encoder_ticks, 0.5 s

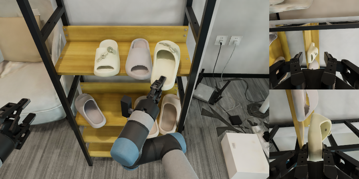R joints -163 -72 87 -201 -131 -91, 666 -80 893, 91 -41 8, -9 -1 100, 26. L joints -186 -112 111 -171 -93 -88, 500 319 938, 98 -15 -14, 14 -4 99, 51. Camera 151 -9 1401, 69 3 -72, 4 -100 -1
188,1232,3037,-240,561,1009,26,-70,769,3313,104,994,1043,51

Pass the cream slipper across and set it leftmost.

95,1138,3191,-374,892,1039,0,3,818,3329,42,802,1074,51
